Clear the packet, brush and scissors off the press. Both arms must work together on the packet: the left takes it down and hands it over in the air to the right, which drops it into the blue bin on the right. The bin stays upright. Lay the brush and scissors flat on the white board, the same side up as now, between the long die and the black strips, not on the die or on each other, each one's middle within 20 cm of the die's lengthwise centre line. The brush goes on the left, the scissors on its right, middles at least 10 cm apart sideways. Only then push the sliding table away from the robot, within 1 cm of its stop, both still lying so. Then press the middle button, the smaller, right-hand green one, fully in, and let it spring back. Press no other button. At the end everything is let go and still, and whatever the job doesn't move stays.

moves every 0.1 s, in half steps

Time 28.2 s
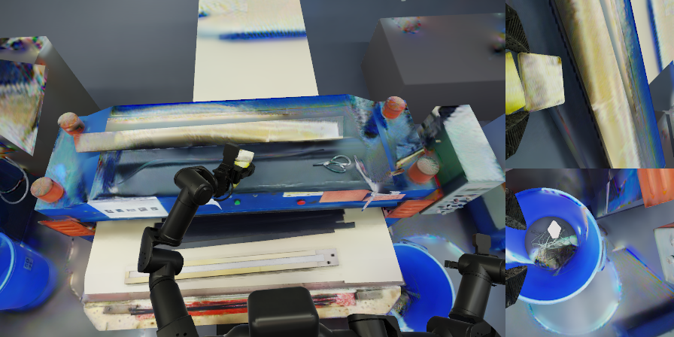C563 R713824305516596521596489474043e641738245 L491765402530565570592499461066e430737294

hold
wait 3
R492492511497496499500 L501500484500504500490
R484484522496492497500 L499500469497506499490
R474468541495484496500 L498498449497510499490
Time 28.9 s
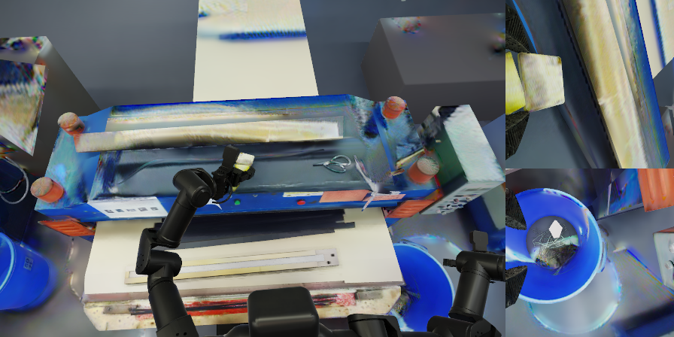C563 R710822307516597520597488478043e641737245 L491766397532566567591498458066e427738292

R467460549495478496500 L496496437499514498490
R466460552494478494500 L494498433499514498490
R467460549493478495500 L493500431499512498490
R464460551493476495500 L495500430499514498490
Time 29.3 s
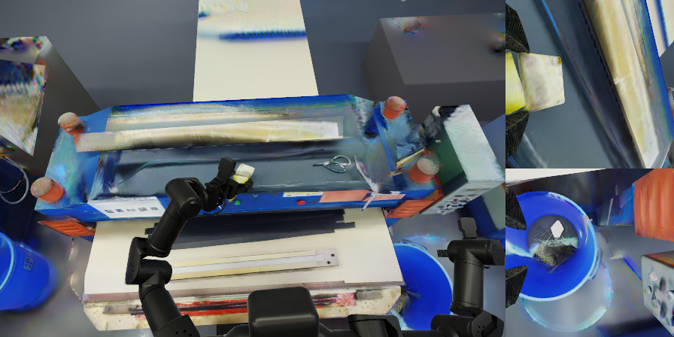C563 R704816315516597518599485492043e643734247 L491766385539567564587497450066e421740287

R466454554494476494500 L494500429497514499490e448492462
R477470537495486496500 L494498455499508498490e459484474
R478470536495486496500 L494500458500508500490
R468464546495480496500 L497500438499514498490
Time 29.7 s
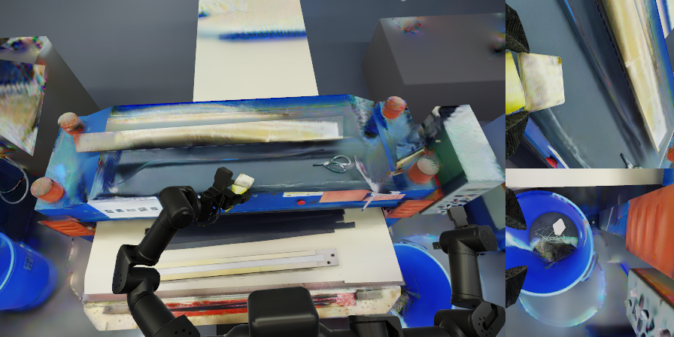C563 R698810323518597516598481505043e643730251 L490766373545567559582495444066e412739281

R464454555494476494500 L496500428497516499490
R478468536497486495500 L494498455498508501490
R478466539498486496500 L496498454500508500490
R470462545495480496500 L497498438499512498490e461484460
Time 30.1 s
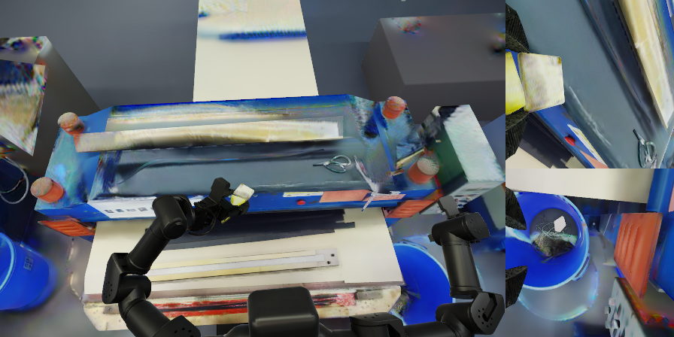C563 R693803331519597514596479518043e644726255 L490766362550567554577494437066e406738275

R462454556494476494500 L496500428499514498490e454478452
R476466540498486496500 L494500455500510500490
R475468543498486496500 L498502454497510499490
R468464546495482496500 L497500443499512498490
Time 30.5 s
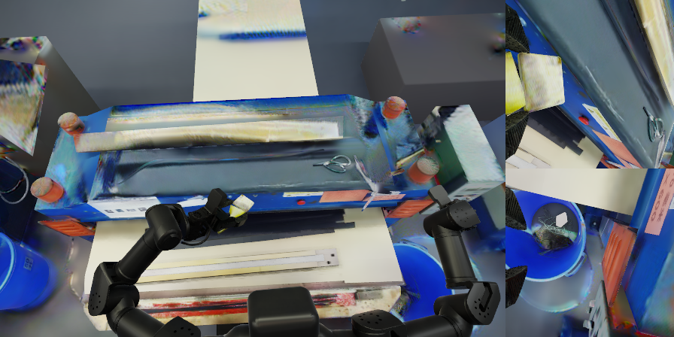C563 R687796339521597513592476531043e643724260 L489766350555568549571492430066e400735267

R457458556495478496500 L495502430499514498490
R474468541498484496500 L494504455498508501490
R474470541496484497500 L497514468497508499490
R469464544494482497500 L498524462498514496490
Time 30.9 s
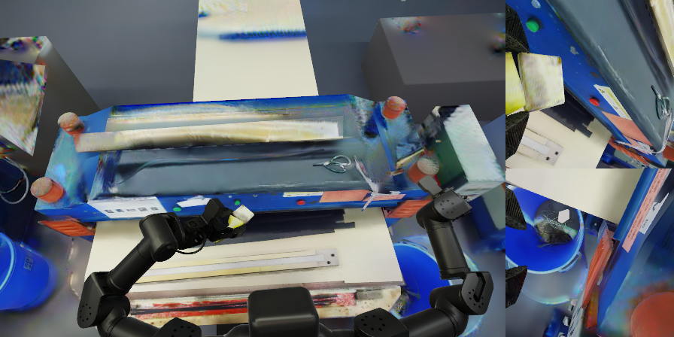C563 R681789348522597511585475546043e640724266 L489767339561567542564490424066e395733259

R459458556495478496500 L495532457499514498490
R473470539499486498500 L497522470498508501490
R474470536496486497500 L500534482497510499490
R471464543493482495500 L498548488499514498490
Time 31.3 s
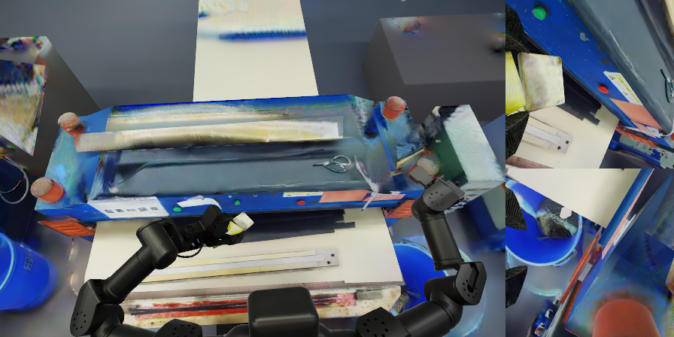C563 R676784355524597511580474555043e638723271 L488772334565567537558489419066e392732254

R459458556495478496500 L497566481495514498490
R472470537499486498500 L500544487496508500490
R474470536496486497500 L499548494496508500490
R471464543493482495500 L500560500499512498490
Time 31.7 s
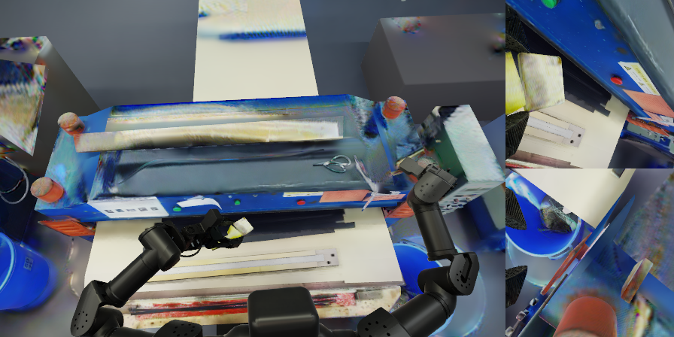C563 R669777364526596510570475567043e634722279 L488784333568567530550488414066e392734252

R459458556495478496500 L500576496496514497490
R474470536499486498500 L502552492495508498490e510526497
R475470534496486497500 L503550496495508498490e513530500
R470464541493482495500e476468535 L502558499498514496490
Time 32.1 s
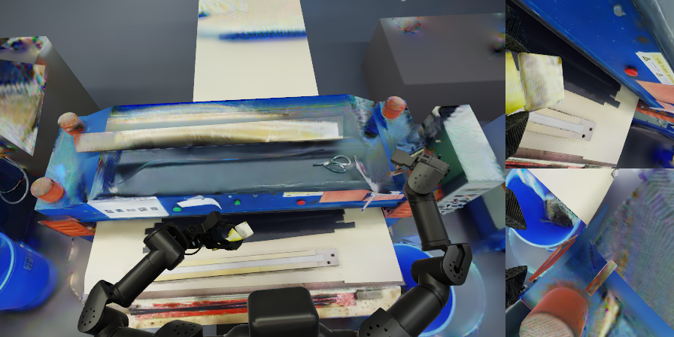C563 R664772371527596510561475575043e630720284 L488794332570567524543486411066e394738251

R458458554494478497500e469464544 L499576498496514497490
R478462536498486496500 L500552496496508497490
R478464535498488496500 L503548496496508497490
R470464541494482494500 L500560500497512499490
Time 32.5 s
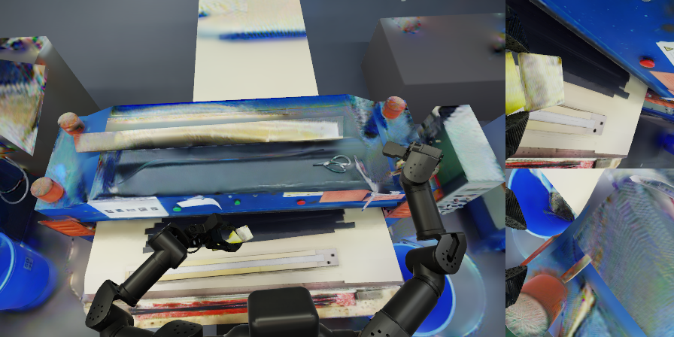C563 R657764380529595510549477584043e624714292 L488807332573566516534484407066e397744252

R457456552493478495500 L501576497496514497490
R473470535496486497500 L502546499499508498490
R471474531496488497500 L500548500497508499490
R466474534494482494500 L501560502499514498490
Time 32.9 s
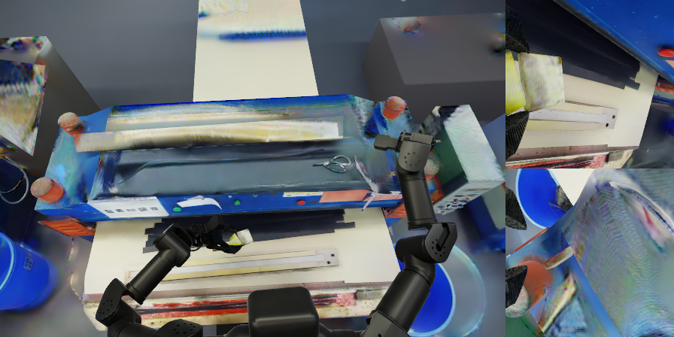C563 R651759388531595509538479590043e616710298 L488819331575565508526482405066e401749254

R454468545494478494500e448462534 L500576500496514497490
R472478528496486497500e465470523 L501546502497508499490e527530508
R470482520497488495508 L499546503497508499490e530530509
R458494522494482494508 L502556504498512496490
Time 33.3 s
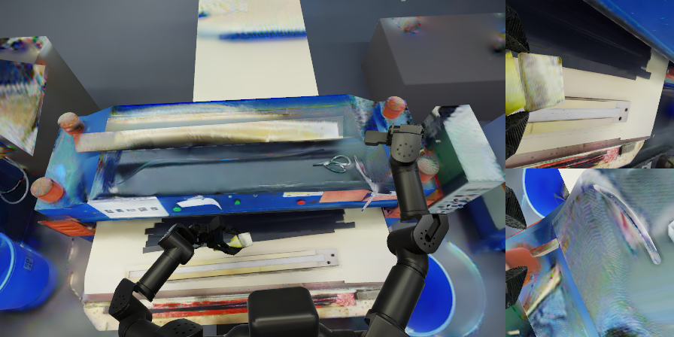C563 R643756394532594510525481595046e610706303 L488830331576565501517481403066e407755257

R443500528493476495506 L499576498496512497490
R465498519496486497500 L501546502497506499490
R460506510495488496512 L499542503498504501490
R446518508493482495512 L500552504500508500490
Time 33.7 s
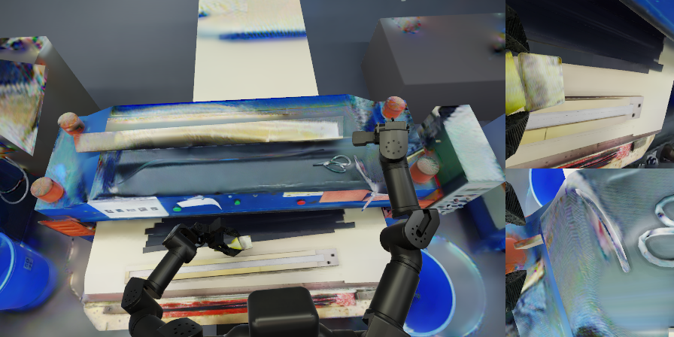C563 R634757397534593510513484598055e605706305 L488842331576564495511479403066e414760261

R431528511493476495509 L500566500497510499490
R434530508493476495515 L501562502499506498490
R435532505492478493512 L500556504
R433532506492478493509 L498554501498502501490
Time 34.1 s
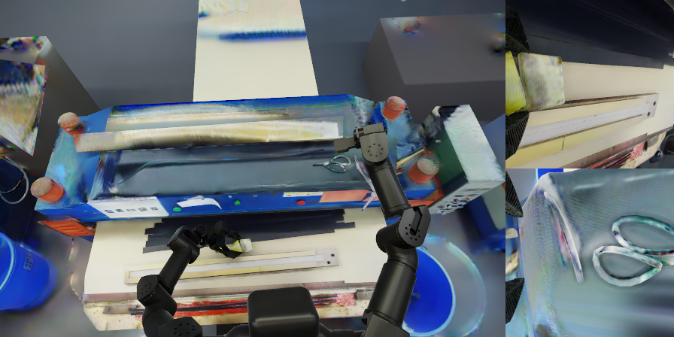C563 R620762399536593512496489599070e603709306 L488854331577564491507479403066e423764266

R456522503494484497500 L498534501
R459522504494486497513e485496506 L500514504
R446526506493482495512e478496509 L500506504
R435524510493478490509 L501508502
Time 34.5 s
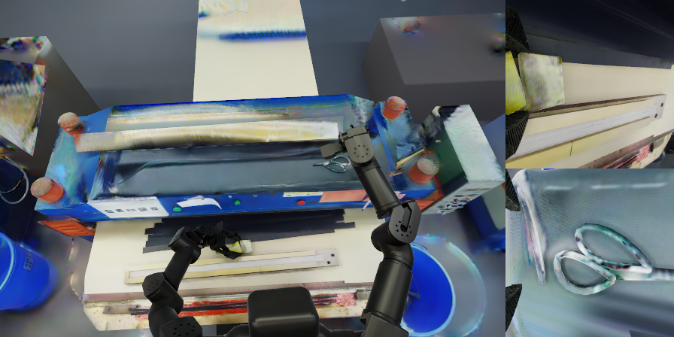C563 R610768401538592512484494598081e599709308 L487858331576564491507478403066e428765268

R456516507495486496500 L503506501
R457518505495486496512 L500504500500500500514
R448526505493482495512 L499502498500502500511
R432532509493476495510 L499500498500502500508
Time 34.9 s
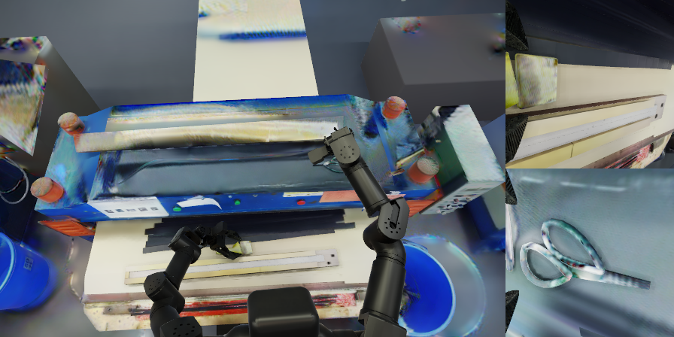C563 R601771402539591513473498596090e594710309 L487858331577564491506478403072e429766269

R457520505495486496505
R487508500
hold
L495474503
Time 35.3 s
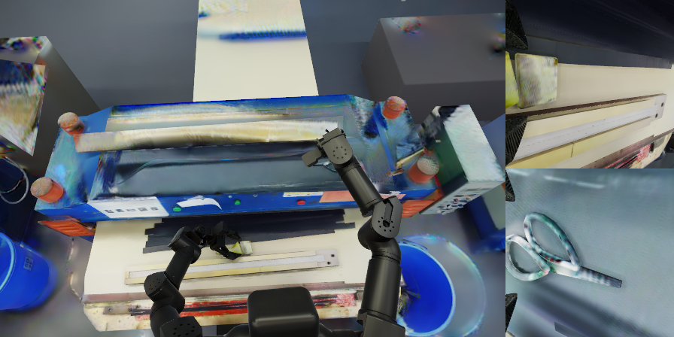C563 R595774403539591514467500594095e590711310 L487858331577564490506478403075e429766269

L490454503
L490462503
L488472499e479498482
Re504488500 L484474499e482498483
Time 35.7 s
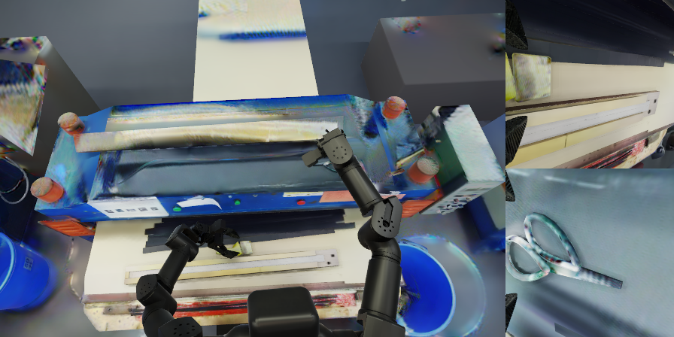C563 R595774402539591513467500594095e590711310 L485850331576564490505478403075e422763266

Re504488500 L481474503
R504494503 L485478501
L488482499
R499504498 L491486500
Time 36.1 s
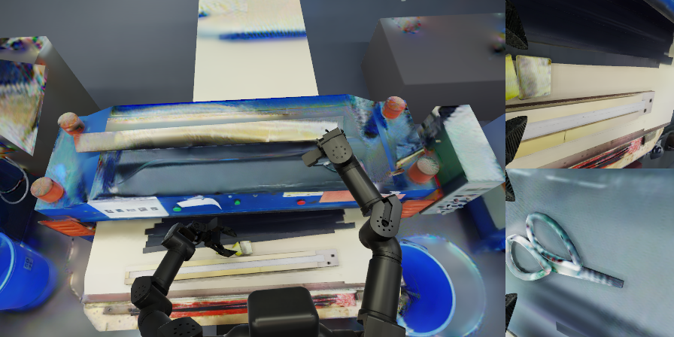C563 R595774403540591514467500594095e590710310 L483846332576564490506478403075e419762264

R499504498 L491490500
L493490499
L493490499
L494490501
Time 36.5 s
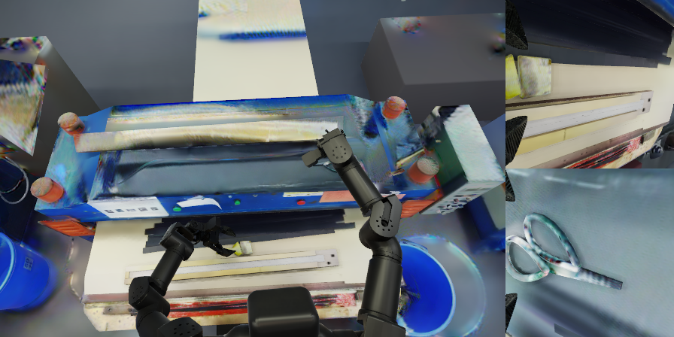C563 R595774402540591513467500594095e590710310 L481844332576564490506478403075e418761264

L494492501
L496494500
Re504490500 L496496500
Re504490500
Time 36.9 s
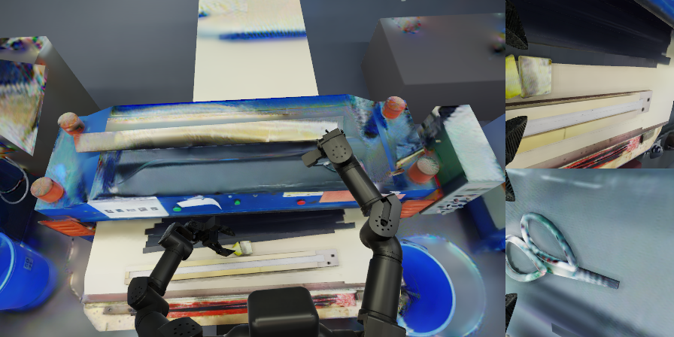C563 R595775402539591513467500595095e590709310 L481843332576564490506478403075e417761264

R504494500
hold
hold
hold
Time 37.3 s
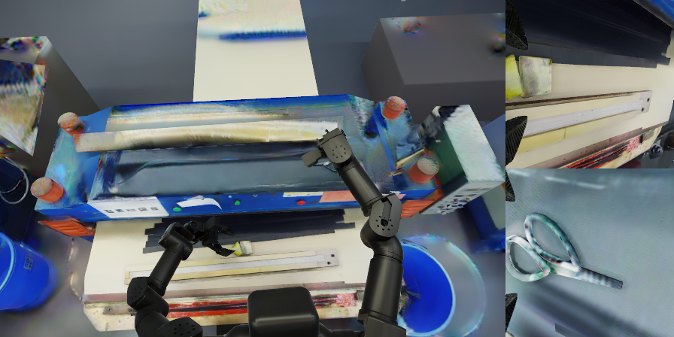C563 R595774403540591514467500594095e591709310 L481843332576564490506478403075e417761263

hold
hold
hold
hold
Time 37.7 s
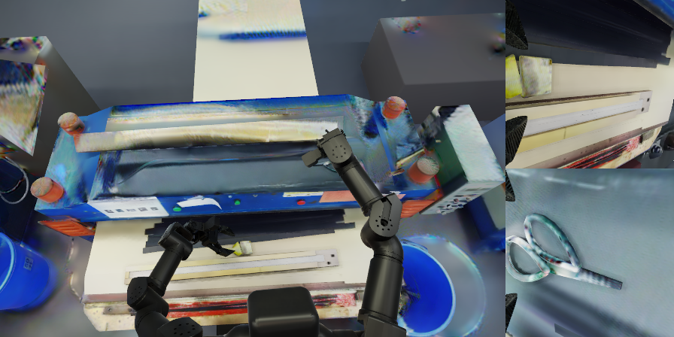C563 R595774402540591514467500594095e591709310 L481843332576564490506478403075e417761263

hold
R500504500
R500510500
R500514500500498500500
R499512498
R501512497
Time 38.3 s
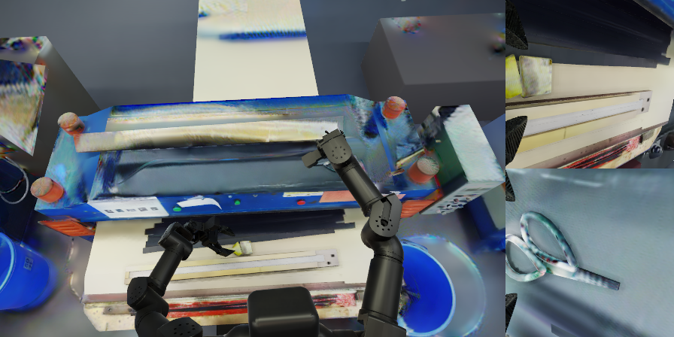C563 R595775403539591514466500594095e591709310 L481843332576564490506478403075e417761263

R502514499
R502516499500498500500
R501512497
R501512497
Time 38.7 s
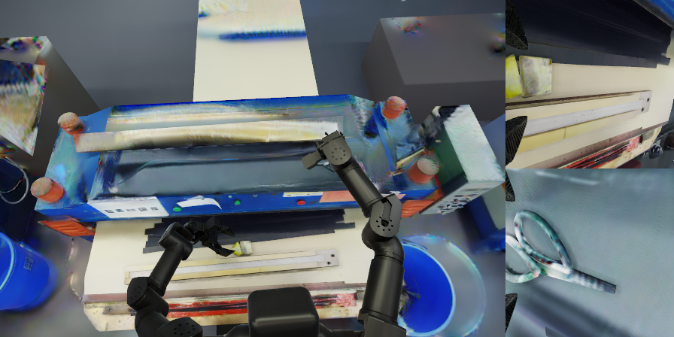C563 R595777403539591515466499594095e592710310 L481843332576564490506478403075e417761263

R502512499
R502514499
R500512500
R500512500
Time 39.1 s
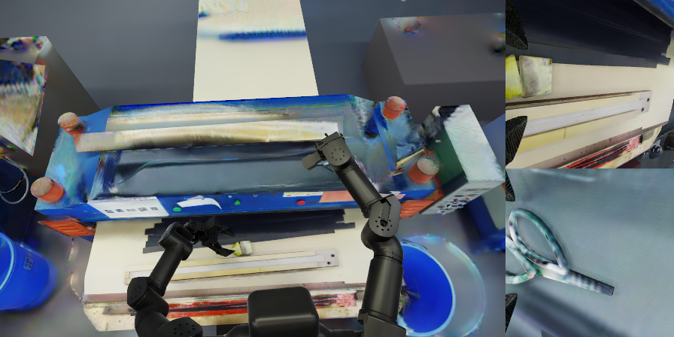C563 R595779403539591515466499594095e591711310 L481843332576564490506478403075e417761263

R499514498
R501516497
R501512497
R502510499
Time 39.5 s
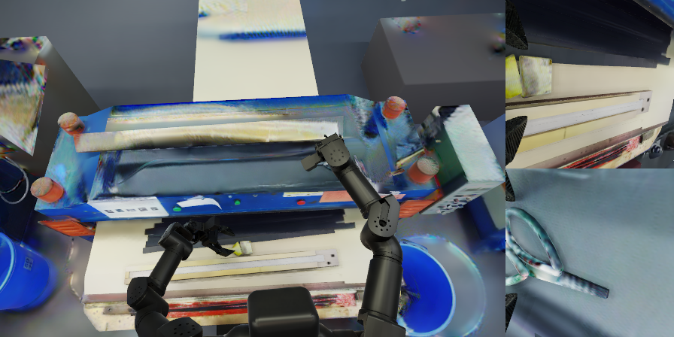C563 R595781403539591515466499594095e591712310 L481843332576564490506478403075e417761263

R502512499
R502514499
R499514498
R499514498
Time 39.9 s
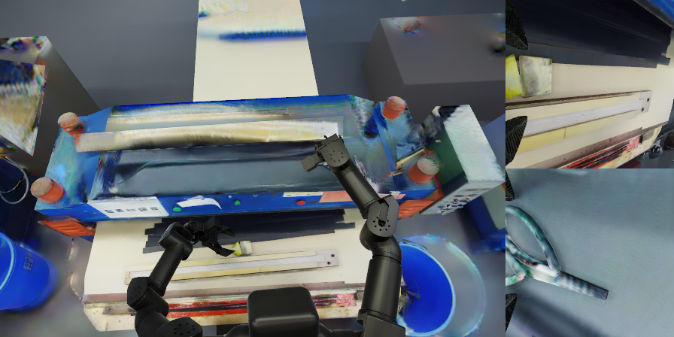C563 R595782403539591515466499594095e591712310 L481843332576564490506478403075e417761263

R500500500
hold
hold
hold
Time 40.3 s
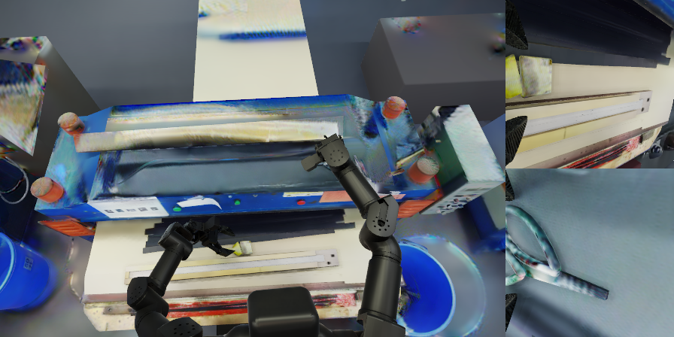C563 R595782403539591515466499594095e591712310 L481843332576564490506478403075e417761263

R496492497500500500487
R494480497500500500487
R496482500500500500467
R498488501503500501472
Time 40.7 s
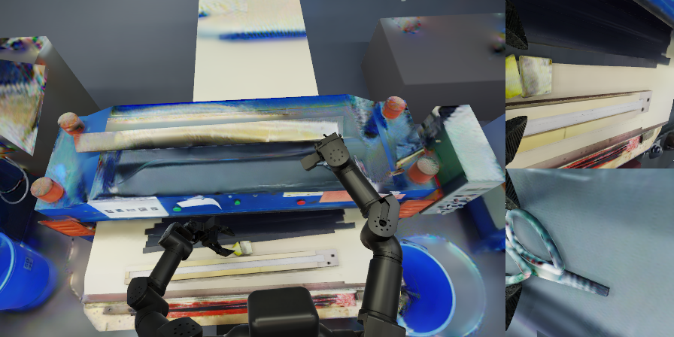C563 R595779402540591515466500594078e591711310 L481843332576564490506478403075e417761263

R500488500500500500481
R500500500
R500500500
hold
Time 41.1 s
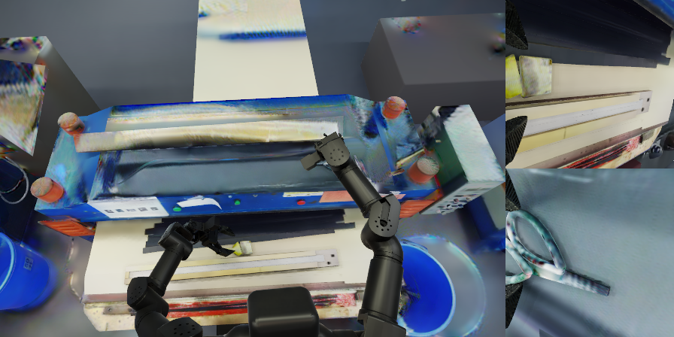C563 R595779402539591515466500594076e591711310 L481843332576564490506478403075e417761263

R500502500500500500514
hold
R500500500500498500481
R500498500499498498476
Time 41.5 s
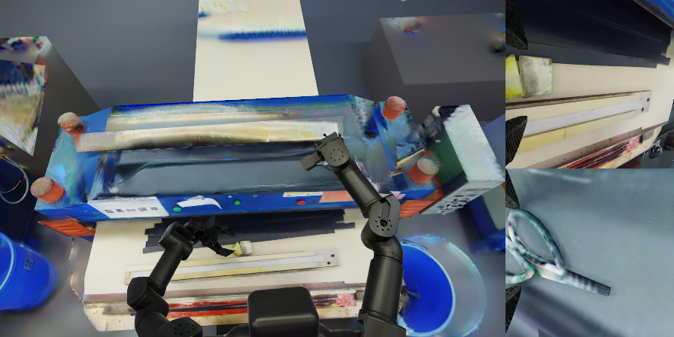C563 R594779402539591515465500594080e591711310 L481843332576564490506478403075e417761263

R500498500499500498477
R500498500500500500484
R500488500500500500484
R502478499500500500484
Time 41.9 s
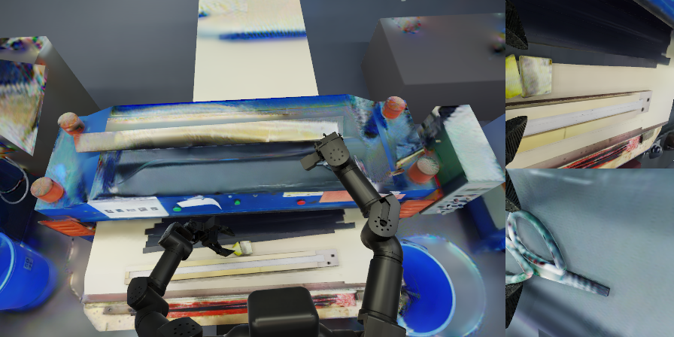C563 R594778402540591515465500594076e591711310 L481843332576564490506478403075e417761263

R501442502
R501412502
R498434505
R498474505
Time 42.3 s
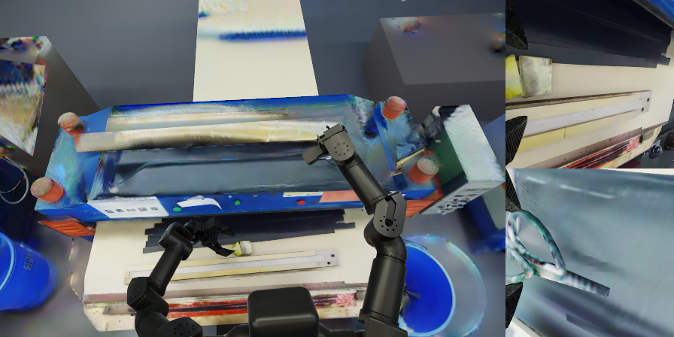C563 R595767402540591515465500594076e592705310 L481843332576564490506478403075e417761263

hold
hold
R491498491500494500490 L501502493500496500500
R483498484498488501490 L502502483499494503500
R469498471499478503490 L503506462498490505500
